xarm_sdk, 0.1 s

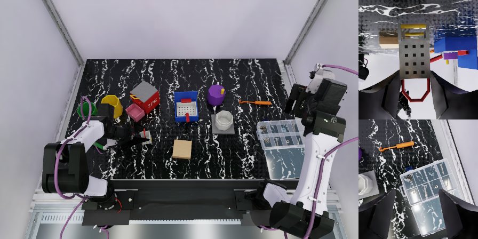R 267 -397 287, 78 -21 -58, -26 -97 0, 62. L 254 171 87, 17 -63 -76, 98 19 6, 42. Camera -176 11 952, 51 1 -86, 0 -100 -1
right.set_servo_cartesian([267.0, -397.3, 286.8, 179.8, -54.3, -14.7])
right.set_gripper_position(618)
left.set_servo_cartesian([253.8, 170.8, 86.9, 175.8, 40.4, 98.4])
left.set_gripper_position(419)

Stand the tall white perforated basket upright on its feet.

right.set_servo_cartesian([267.1, -397.3, 286.9, 179.8, -54.3, -14.7])
right.set_gripper_position(619)
left.set_servo_cartesian([251.4, 169.8, 73.2, 176.1, 40.8, 98.1])
left.set_gripper_position(0)
